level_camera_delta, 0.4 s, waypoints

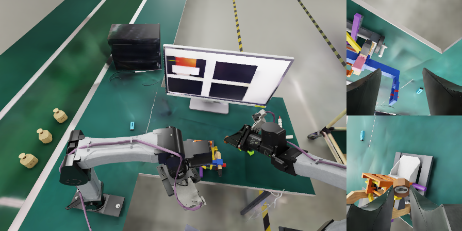R 240 721 423, -55 44 71, 73 67 15, 22. L 9 667 256, 11 99 -4, -90 8 -42, 59. Camera 869, 0 79 61, 100 0 0

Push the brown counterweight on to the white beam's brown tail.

R462452473506494528478 L515468514475492478499
